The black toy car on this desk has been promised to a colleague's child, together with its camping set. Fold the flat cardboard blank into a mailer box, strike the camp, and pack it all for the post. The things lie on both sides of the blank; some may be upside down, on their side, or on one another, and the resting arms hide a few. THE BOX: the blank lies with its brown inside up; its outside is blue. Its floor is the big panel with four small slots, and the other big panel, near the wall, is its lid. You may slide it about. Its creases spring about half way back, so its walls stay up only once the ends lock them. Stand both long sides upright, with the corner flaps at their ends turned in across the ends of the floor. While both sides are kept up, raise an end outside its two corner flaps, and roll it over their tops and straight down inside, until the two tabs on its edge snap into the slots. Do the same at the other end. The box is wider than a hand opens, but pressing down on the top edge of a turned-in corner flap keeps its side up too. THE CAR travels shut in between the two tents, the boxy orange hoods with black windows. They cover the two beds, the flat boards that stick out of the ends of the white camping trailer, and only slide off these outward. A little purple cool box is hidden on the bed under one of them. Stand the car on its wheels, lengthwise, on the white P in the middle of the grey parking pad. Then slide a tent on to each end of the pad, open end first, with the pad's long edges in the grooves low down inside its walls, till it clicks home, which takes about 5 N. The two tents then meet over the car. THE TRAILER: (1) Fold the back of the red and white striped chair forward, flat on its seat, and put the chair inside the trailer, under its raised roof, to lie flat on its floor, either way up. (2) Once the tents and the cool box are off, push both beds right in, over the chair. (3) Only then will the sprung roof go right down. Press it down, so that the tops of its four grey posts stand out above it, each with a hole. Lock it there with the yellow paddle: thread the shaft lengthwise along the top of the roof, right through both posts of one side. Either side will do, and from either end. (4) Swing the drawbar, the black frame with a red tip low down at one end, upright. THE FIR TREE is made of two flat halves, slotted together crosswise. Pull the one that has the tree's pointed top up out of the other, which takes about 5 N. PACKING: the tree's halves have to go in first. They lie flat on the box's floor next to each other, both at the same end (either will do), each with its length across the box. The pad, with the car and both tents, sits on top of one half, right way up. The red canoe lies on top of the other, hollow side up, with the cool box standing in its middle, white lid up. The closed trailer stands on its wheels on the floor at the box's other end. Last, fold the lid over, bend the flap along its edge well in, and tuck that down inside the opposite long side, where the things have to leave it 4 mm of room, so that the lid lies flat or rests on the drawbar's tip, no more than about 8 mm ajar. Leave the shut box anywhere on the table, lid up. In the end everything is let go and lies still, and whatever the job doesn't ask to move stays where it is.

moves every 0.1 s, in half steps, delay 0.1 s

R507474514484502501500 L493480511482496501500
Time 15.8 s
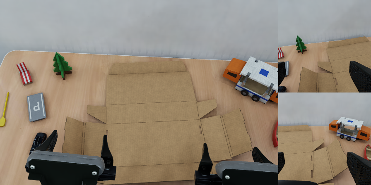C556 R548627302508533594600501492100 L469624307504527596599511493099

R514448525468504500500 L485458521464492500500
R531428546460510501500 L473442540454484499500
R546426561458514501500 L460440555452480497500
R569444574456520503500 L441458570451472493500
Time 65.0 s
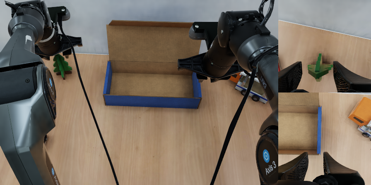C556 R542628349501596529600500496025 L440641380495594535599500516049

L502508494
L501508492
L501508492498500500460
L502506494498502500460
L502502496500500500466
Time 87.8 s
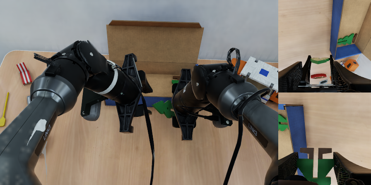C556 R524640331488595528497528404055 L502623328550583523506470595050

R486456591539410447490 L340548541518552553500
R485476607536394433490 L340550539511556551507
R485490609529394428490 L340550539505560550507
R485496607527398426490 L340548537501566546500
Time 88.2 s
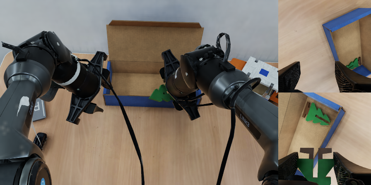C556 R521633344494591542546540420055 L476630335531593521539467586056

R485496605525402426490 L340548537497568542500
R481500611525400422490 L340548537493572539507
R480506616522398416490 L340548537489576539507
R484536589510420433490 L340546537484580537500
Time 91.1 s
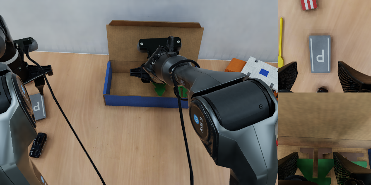C556 R516654372508583555600493497055 L426644347500600501595500530064

R505522492
R505516492
R505512492
R505508492496504500514
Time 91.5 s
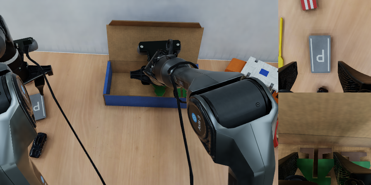C556 R516656372508583555600493497055 L426644347500600501595500530064

R505508492496504500509
R505508492496504500506
R505508492
R505508492
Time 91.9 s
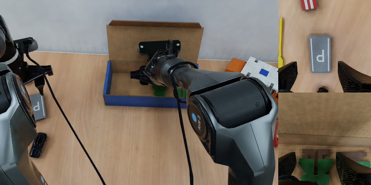C556 R516656372508583555600493497064 L426644347500600501595500530064

R504506494
R504504496
R504502498
hold
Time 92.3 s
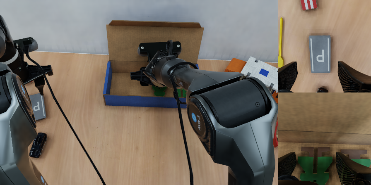C556 R516657371508584554600493496064 L426644347500600501595500530064

hold
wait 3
R499472486 L500520500
R498448474 L500540502
R498434470 L502550500
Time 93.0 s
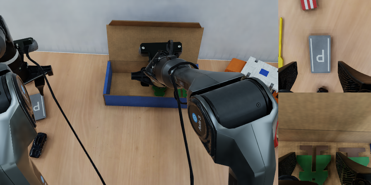C556 R517657370509584553600493495064 L426644347500600500595500530064

R494432472 L502550498
R490442475 L502540498
R490452477 L502532498
R493460480 L502526498
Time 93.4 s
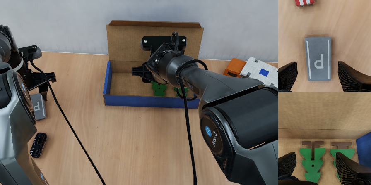C556 R517646366509584553600494493064 L426652347501600500595499530064

R493466484 L502522498
R493472488 L502520498
R493474488 L502518498
R493480492 L502514498
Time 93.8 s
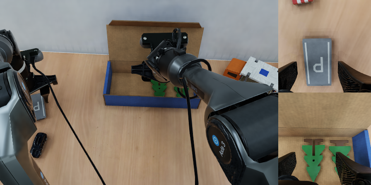C556 R517642364509584553600493493064 L426655347501600500595499530064

R494486496 L502516496
R494490498 L502520496
R494490498 L502524496
R494490498 L502520496
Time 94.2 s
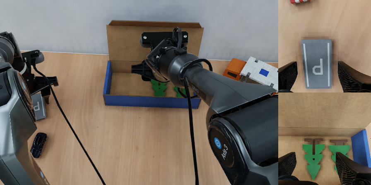C556 R517641363509585553600493493064 L426656347500600500595499530064

R492490499 L502514496
R494492498 L500508498
R496496500 L502506498
L502506496
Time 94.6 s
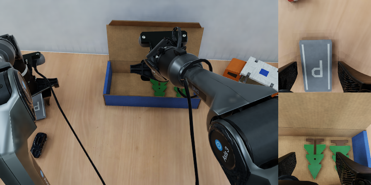C556 R516640363509584553600493494064 L426658347501600500595499530064

L502506496500500498460
L500504498500500498460
L500502498500500500460
L498502498500498500460
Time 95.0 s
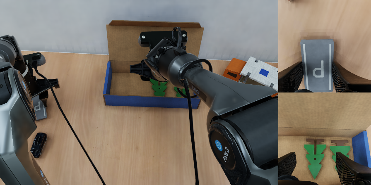C556 R516640363509584553600493494064 L426658347501600500595499530045

L498502498500498500460
L500502498500500500460
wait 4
R551502479494502498500 L519468489506508502490
R599504457488506497500 L541434479512518505490
